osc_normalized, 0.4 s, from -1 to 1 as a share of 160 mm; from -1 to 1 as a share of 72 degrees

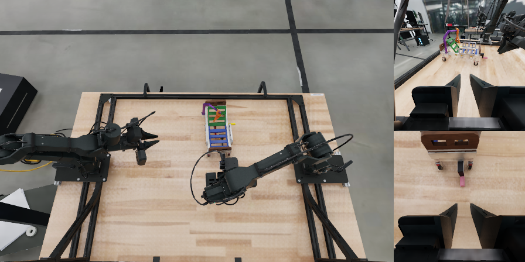R -54 -106 71, 42 2 -91, 6 -100 0, 24. L 85 185 128, 28 -90 -35, -96 -29 -1, 17. Camera -318 14 1017, 44 1 -90, 1 -100 0

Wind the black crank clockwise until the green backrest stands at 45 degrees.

done
